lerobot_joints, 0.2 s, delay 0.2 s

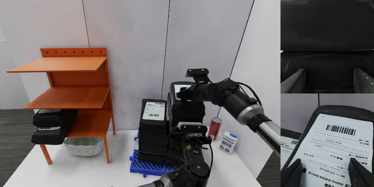R joints 13 84 -92 -10 40 9, 445 -232 407, 88 10 -47, 12 -99 1, 55. L joints -69 145 -141 -89 -60 92, 366 -223 304, 98 -21 -2, -21 -98 -3, 58. Camera -90 -22 683, 89 -2 -45, -3 -100 -1
{"right_j1.pos": 13.4, "right_j2.pos": 84.2, "right_j3.pos": -91.7, "right_j4.pos": -9.6, "right_j5.pos": 39.6, "right_j6.pos": 8.7, "right_grip.pos": 55, "left_j1.pos": -69.5, "left_j2.pos": 145.3, "left_j3.pos": -141.2, "left_j4.pos": -89.2, "left_j5.pos": -60.4, "left_j6.pos": 92.5, "left_grip.pos": 58}

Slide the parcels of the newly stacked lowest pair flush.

{"right_j1.pos": 13.9, "right_j2.pos": 86.0, "right_j3.pos": -99.3, "right_j4.pos": -8.4, "right_j5.pos": 45.5, "right_j6.pos": 7.5, "right_grip.pos": 55, "left_j1.pos": -69.5, "left_j2.pos": 145.3, "left_j3.pos": -141.3, "left_j4.pos": -89.2, "left_j5.pos": -60.4, "left_j6.pos": 92.5, "left_grip.pos": 58}
